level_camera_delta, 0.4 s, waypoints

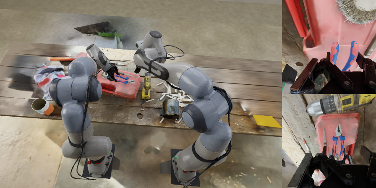R -4 887 665, -27 96 7, -29 -1 -96, 79. L -174 1073 697, 44 89 -14, 27 2 96, 62. Camera 1200, 2 89 46, 100 -2 0

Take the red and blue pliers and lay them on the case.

R562493476498506497499 L502526501502499498465
